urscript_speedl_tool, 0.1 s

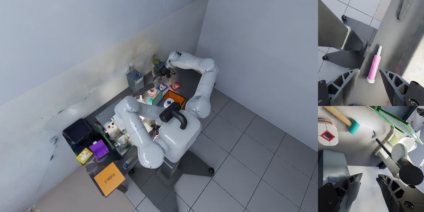R -33 981 925, -69 65 -32, -1 -46 -89, 36. L 15 1201 526, -8 99 -14, -94 -3 33, 43. Camera 1260, 1 83 56, 100 -1 0

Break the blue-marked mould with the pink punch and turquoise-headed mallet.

speedl(in_tool([0.009, -0.134, 0.114, 0.75, -0.06, 1.67]), a=5) # right
rq_move(137) # right
speedl(in_tool([0.018, 0.038, 0.039, -0.14, -0.01, 0.53]), a=5) # left
rq_move(119) # left
